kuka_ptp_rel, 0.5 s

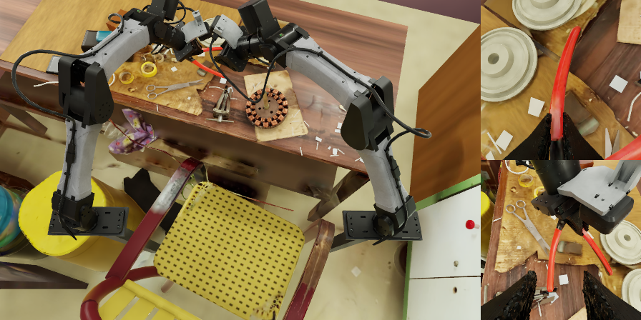R joints 42 135 127 -35 -15 -21, 441 46 175, 36 67 -65, 91 -39 11, 44. L joints -23 140 125 -42 21 43, 530 125 83, 32 -53 -79, -93 -35 -13, 12. Camera -157 -10 888, 36 0 -93, 1 -100 1

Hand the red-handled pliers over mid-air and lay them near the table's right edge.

R: PTP_REL {A1 -0.05, A2 0.12, A3 0.14, A4 0.07, A5 0.14, A6 0.06}
R: GRIP(44.4)
L: PTP_REL {A1 -0.59, A2 -0.28, A3 -0.37, A4 -0.27, A5 -0.89, A6 -0.80}
L: GRIP(0.0)
